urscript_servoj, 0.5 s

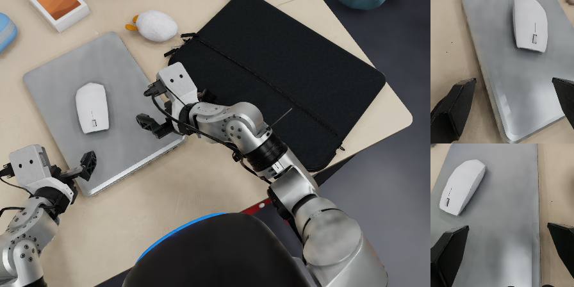R joints -41 -17 5 3 57 61 -23, 395 -58 58, 72 37 -59, 21 -93 -31, 80. L joints -33 34 -4 -3 -64 60 12, 372 125 57, 71 -38 -60, -24 -92 31, 79. Camera 50 1 695, 33 -18 -93, -48 -88 0
servoj([-0.7163, -0.3050, 0.0960, 0.0534, 0.9929, 1.0590, -0.3949]) # right
rq_move(0) # right
servoj([-0.5754, 0.6019, -0.0622, -0.0451, -1.1128, 1.0495, 0.2070]) # left
rq_move(3) # left

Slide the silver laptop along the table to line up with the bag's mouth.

servoj([-0.6932, -0.3144, 0.1413, 0.1121, 0.9332, 0.9728, -0.3095]) # right
servoj([-0.5578, 0.5841, -0.1093, 0.0024, -1.0480, 0.9634, 0.1479]) # left
rq_move(0) # left
